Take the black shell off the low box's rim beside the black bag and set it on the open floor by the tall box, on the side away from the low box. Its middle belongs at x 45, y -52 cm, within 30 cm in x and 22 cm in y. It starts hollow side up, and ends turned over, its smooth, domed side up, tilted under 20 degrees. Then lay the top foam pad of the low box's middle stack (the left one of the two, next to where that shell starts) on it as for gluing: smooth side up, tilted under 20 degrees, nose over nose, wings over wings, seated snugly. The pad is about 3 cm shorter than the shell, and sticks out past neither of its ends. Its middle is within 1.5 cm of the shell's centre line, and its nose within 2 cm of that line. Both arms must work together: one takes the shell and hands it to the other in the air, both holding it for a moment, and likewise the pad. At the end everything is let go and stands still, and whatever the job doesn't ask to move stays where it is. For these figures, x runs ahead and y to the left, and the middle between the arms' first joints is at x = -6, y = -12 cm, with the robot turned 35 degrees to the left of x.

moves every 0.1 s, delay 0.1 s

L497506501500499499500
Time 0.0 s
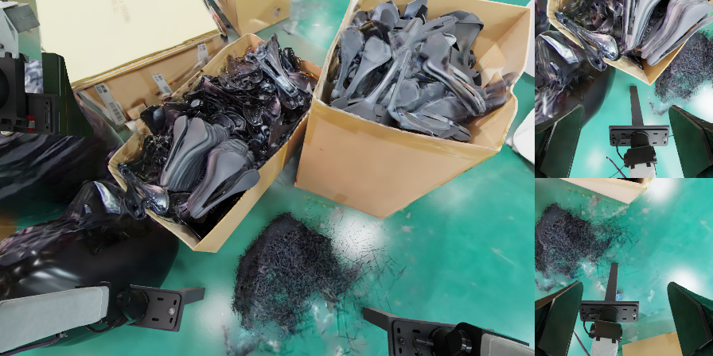C568 R598579290505588547600498493087 L413581309505589546599500489087

L494512502501497499500
L490520503501495498500
L487520504504494497500
L485520505507493496493
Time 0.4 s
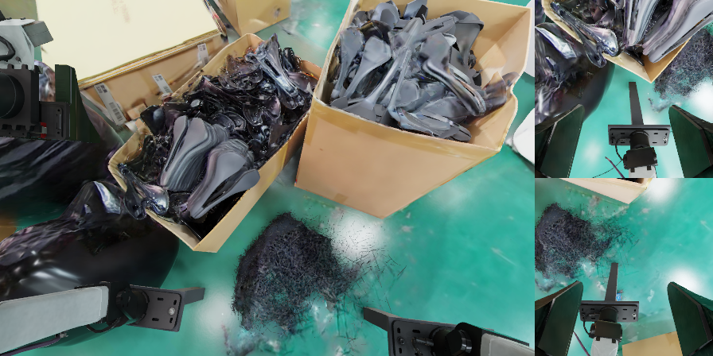C568 R598579290505588547600498493087 L410588310504591542600499492087

L485521507509492495493
L486523510510492495493
L486524513510492494500
L485525514511492494495
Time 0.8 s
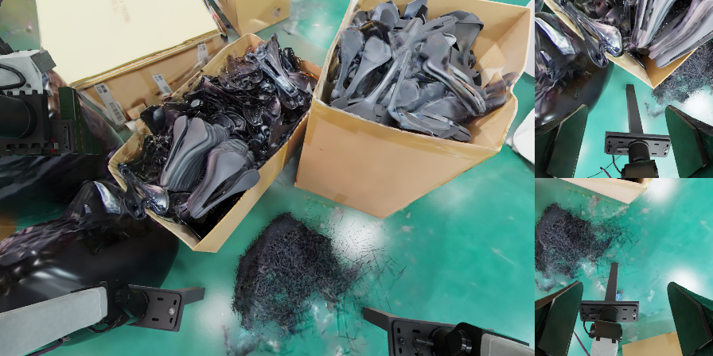C568 R598579290505588547600498493087 L404599309503591542600496502079

L484524515511492494500
L485524514511492495494
L485522516511492495500
L485523516511492495494
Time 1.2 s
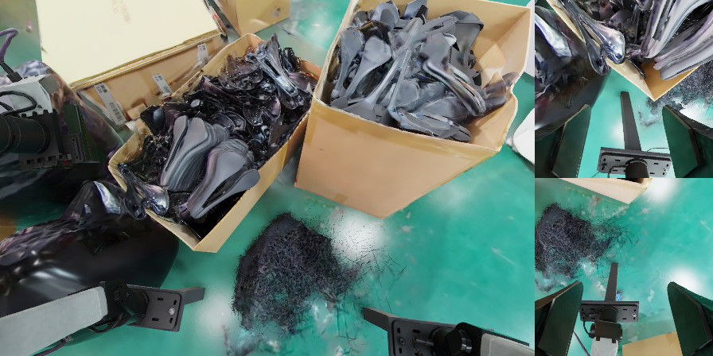C568 R598579290505588547600498493087 L398612310502590544599492512073

L484523516511492495500
L484525516511492495495
L483527516510492495500
L483529517509492495495
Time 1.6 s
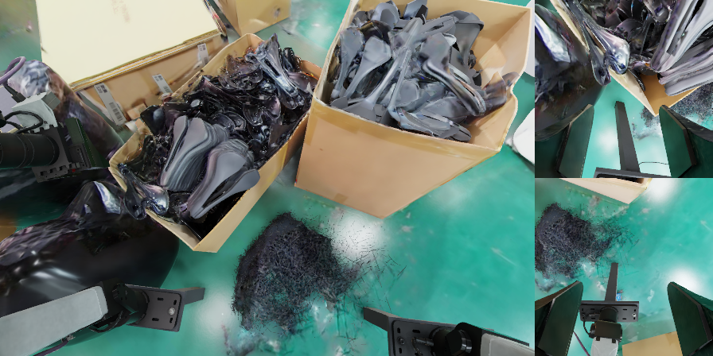C568 R598579290505588547600498493087 L392623312501587549597488521067

L482531517508492494500
L482533517508492494494
L482533517508491494500
L483531517508492494495
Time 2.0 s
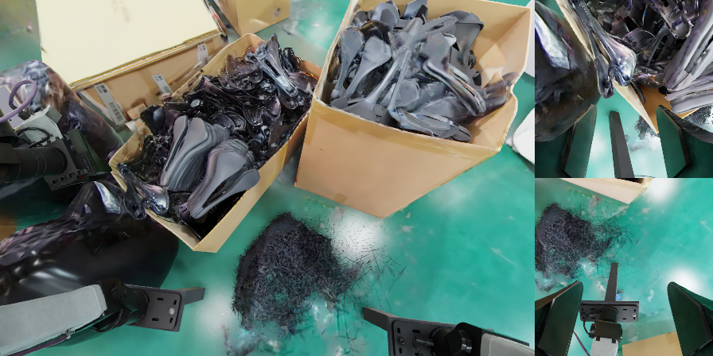C568 R598579290505588547600498493087 L386635313499586551594483530060

L484527516508493495500
L487519515508494496500
L490515513507495496500
L492512512507496497500
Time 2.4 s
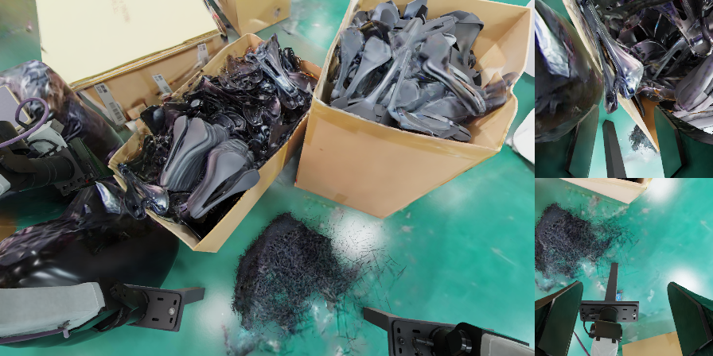C568 R598579290505588547600498493087 L381645316498584554591479537057

L494512510505497496500
L496511507504497496500
L498507507504498497500
L499506505504499497495
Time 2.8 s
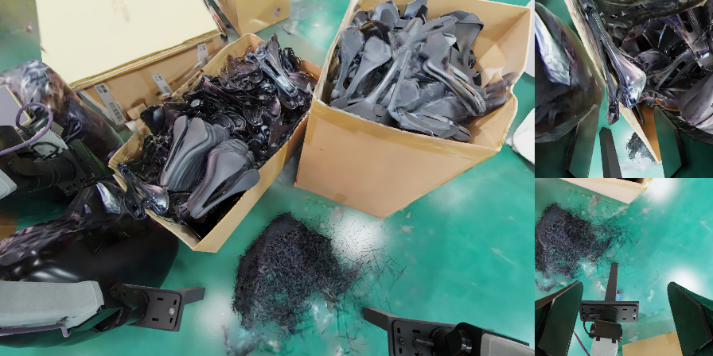C568 R598579290505588547600498493087 L378648317497583556589477540057

L499507505503499496495
L498509504503498496500
L498510503502498496500
L499508503502498496500
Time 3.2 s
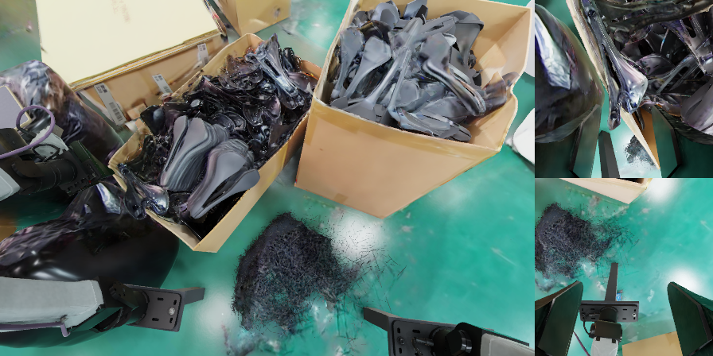C568 R598579290505588547600498493087 L377650318496582557588476541052

L501505503502499497500
L502503503502500497500
L503502502502500497500
L503502502502500497500
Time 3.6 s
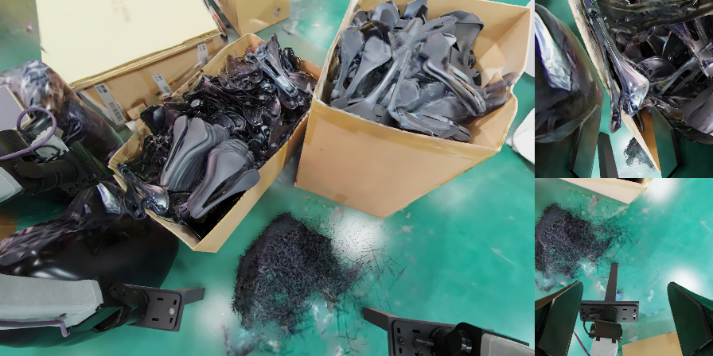C568 R598579290505588547600498493087 L376652318496582557588476542052

L503502501502500497500
L503502501502500497500
L503502501502500496500
L503502501502500497500
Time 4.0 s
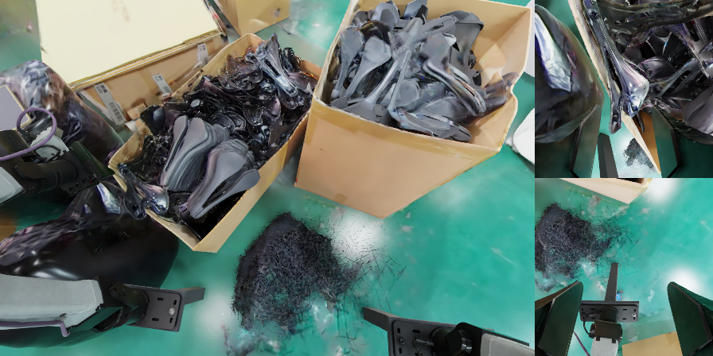C568 R598579290505588547600498493087 L376652319495582557587476542052

L503501501502500497500
L504502501501500497500
L504501501501500497500
L503501501501501497500
L503501501501501497500
L503501501501501497500
L503501501501501497500
L503501501501501497500
L503501501501500497500
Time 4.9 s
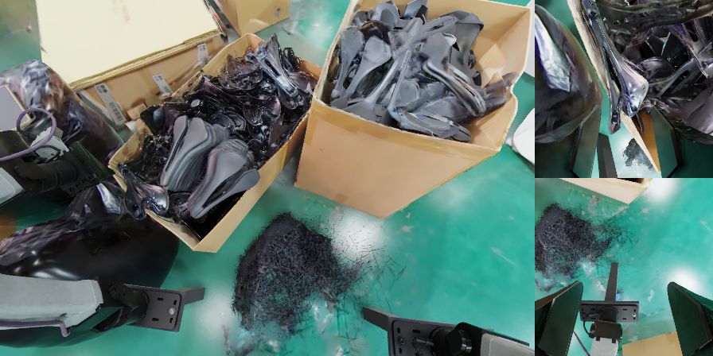C568 R598579290505588547600498493087 L376652319496582558587475542052

L502501501
hold
hold
hold
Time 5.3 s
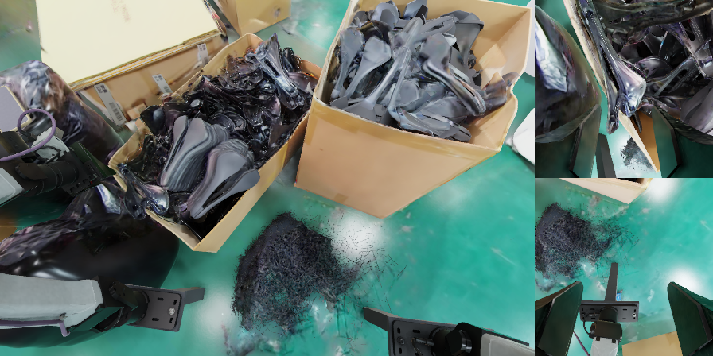C568 R598579290505588547600498493087 L377652319498582558587473541052

L502506498500500499500
L503511494499500499500
L505520489497501498500
L507526485496502498500
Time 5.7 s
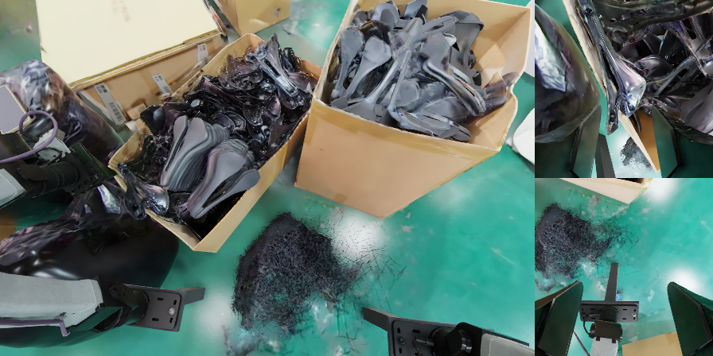C568 R598579290505588547600498493087 L377654318499582557587472542052

L508530483495502498500
L509532482495503499500
L507532484496504500500
L505530486497504501500
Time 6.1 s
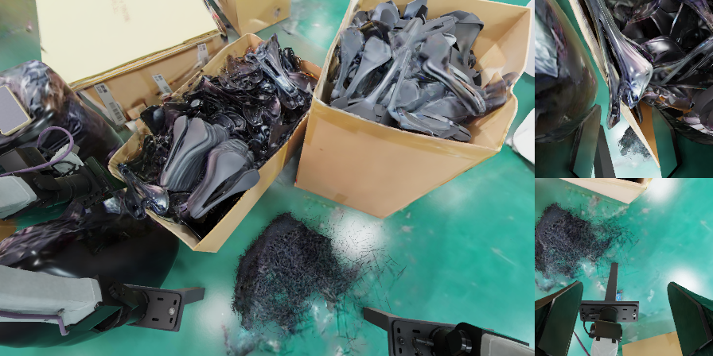C568 R598579290505588547600498493087 L381664312503586552585471544052

L502520492499503502500
L500517495500503502500
L499515498501503502500
L500517497500503502500
